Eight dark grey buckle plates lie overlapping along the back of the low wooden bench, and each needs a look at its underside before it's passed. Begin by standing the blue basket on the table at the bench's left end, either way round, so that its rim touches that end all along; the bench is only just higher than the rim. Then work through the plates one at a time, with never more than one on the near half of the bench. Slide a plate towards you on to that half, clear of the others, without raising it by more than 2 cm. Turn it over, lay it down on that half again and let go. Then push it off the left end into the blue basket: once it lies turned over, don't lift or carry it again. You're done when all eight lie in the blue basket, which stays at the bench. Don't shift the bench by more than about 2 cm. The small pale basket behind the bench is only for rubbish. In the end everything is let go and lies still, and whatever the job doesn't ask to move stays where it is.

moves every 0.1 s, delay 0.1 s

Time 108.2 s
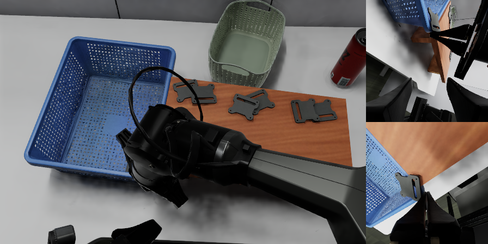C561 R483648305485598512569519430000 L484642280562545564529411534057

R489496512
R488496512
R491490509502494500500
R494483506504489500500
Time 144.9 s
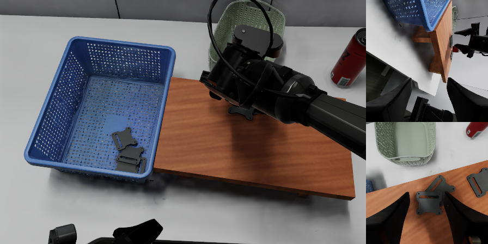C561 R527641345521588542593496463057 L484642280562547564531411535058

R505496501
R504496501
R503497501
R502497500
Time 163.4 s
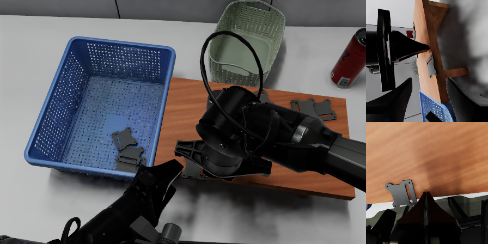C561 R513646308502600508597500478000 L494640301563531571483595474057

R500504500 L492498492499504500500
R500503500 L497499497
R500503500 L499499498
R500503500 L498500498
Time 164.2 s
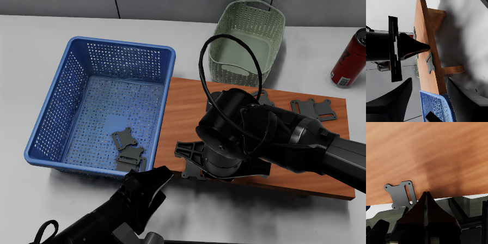C561 R513647308501600508597500478000 L491639298567531567482595474057

R500502500
R500502500
R499499500 L499499493495497496500
R498496500 L498499485489495492500
R496496501501500500500 L495499475478489484500
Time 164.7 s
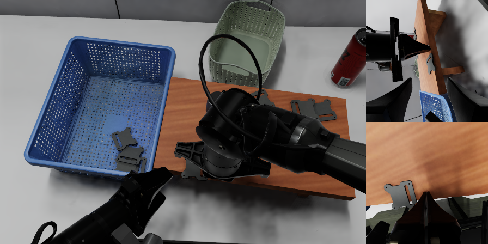C561 R513647308501600508597500478000 L491639296567532567485594470057

R495496501503499500500 L493499469469484477500
R491496501505501500500 L493500472461479469500
R487496502507503500500 L494501478457475463500
R479496505508504501500 L498499483456473459500
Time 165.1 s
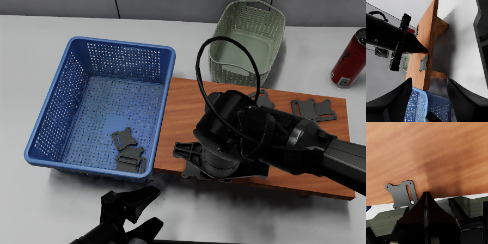C561 R512647308502600509597500477000 L489639288564538567513580441057

R473496508508505501500 L499497485456472457500
R470496509507504502500 L500495488456471455500
R470496509506503502500 L500495489457470455500
R472496509505498502500 L500496491457470455500
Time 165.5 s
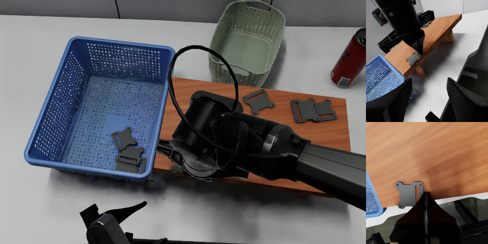C561 R503647310502599517596503471000 L487639283562544565564519426057

R474496509504495501500 L500496492457469455500
R477496508504490501500 L500497494458469455500
R480496507505486500500 L501498495458469455500
R482496506507483500500 L501499496459469456500
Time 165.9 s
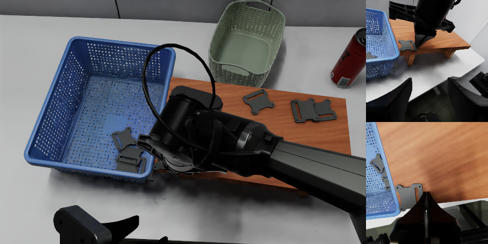C561 R497647313500598520597505476000 L485639282562546564578459453057

R481496506508482501500 L501500497459469456500
R476495508506486501500 L501501498462471459500
R471495510505490501500 L501501499465473462500
R469495511503494501500 L502500499474479471500
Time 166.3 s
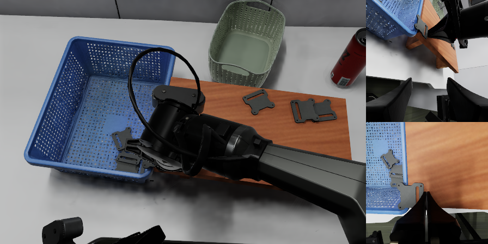C561 R491647315496597525599506491000 L484641281562547563554416508057

R470495510502495500500 L502500500481485478500
R480491506503491499500 L502499500491491488500
R488488502504485499500 L502498500497495494500
R499483504506483500514 L502498500
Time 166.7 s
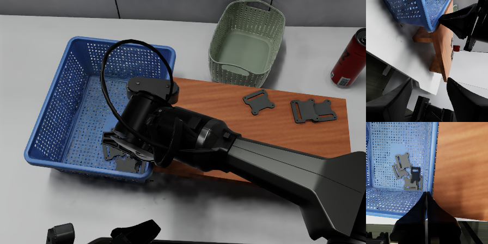C561 R482647319492596527600508499000 L484642280562547563531412535057

R504479509507484501509 L502498500
R525478521507486501540 L502498500
R544478532507487500534 L502498501
R560482540507488499540 L502498501
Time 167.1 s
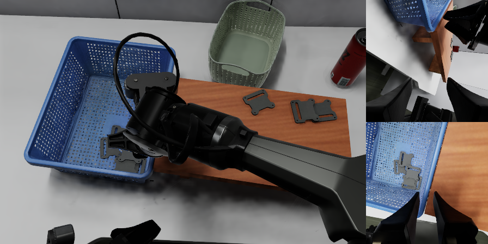C561 R486644322488595529598507516033 L484642280562546563530411535057

R566485542507487499522
R566490542507487499509
R565493543508486499500
R561496541508486499500
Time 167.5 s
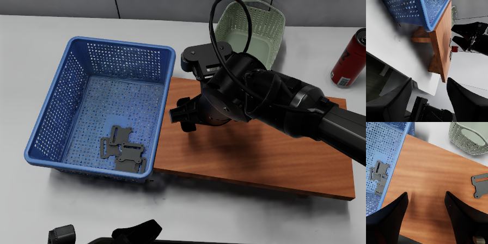C561 R509641336487594533596504529063 L484642280562545564530411534057

R558498539508486499500
R544498530507489500500
R531497522505491500500
R515495512504494501500
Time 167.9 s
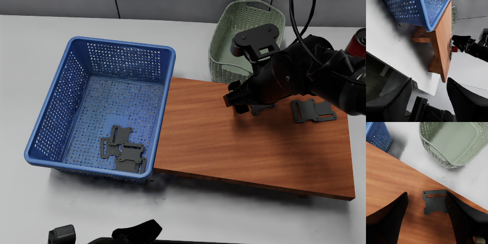C561 R528644347484592535591501540064 L484642280562545564530411534057

R504493506503497501500
R499492502502498501500
R498492501
R499492501
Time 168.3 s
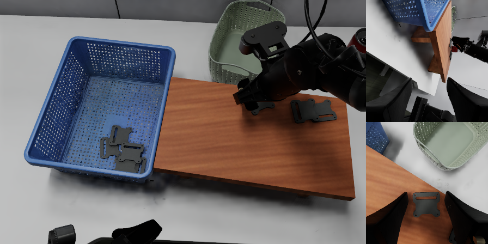C561 R531644349482592536590500544064 L484642280562545564530411534057

R499492501
R499492501
R499494501
R499496501
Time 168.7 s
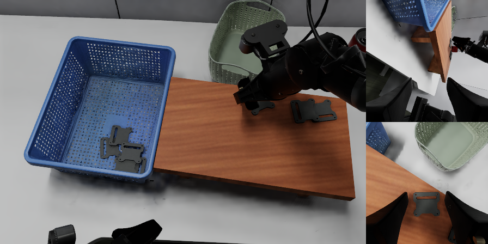C561 R531643349482591537590500544064 L484642280562545564530411534057

R500498501
R500498501
hold
hold
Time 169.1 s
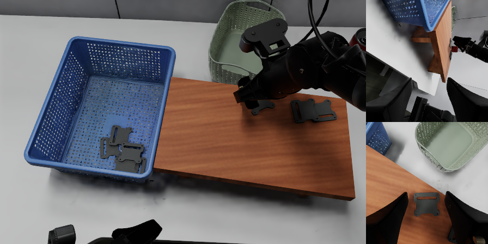C561 R530642350481591537590500545064 L484642280562545564530411534057

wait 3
R500506499
R500511498501500500500
R500514498
R500516497
